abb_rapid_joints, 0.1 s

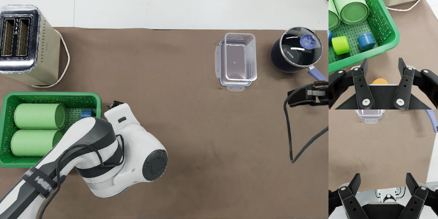R joints 1 1 7 -81 -5 81 12, 536 -340 399, 2 -10 -99, -5 -99 10, 87. L joints 2 7 -45 -117 51 113 -133, 542 184 149, 41 50 -76, 89 -41 20, 60. Camera 446 7 862, 16 -2 -99, 0 -100 2
T_ROB_R: MoveAbsJ [0.8,0.7,7.2,-80.6,-4.9,80.9,11.7], vmax, fine, tool0;
T_ROB_R: g_MoveTo 87.1;
T_ROB_L: MoveAbsJ [1.6,7.5,-44.5,-116.9,50.9,112.6,-132.9], vmax, fine, tool0;
T_ROB_L: g_MoveTo 60.1;

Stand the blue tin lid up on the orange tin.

T_ROB_L: MoveAbsJ [8.2,-1.2,-42.2,-121.6,32.7,123.3,-121.9], vmax, fine, tool0;
T_ROB_L: g_MoveTo 60.0;
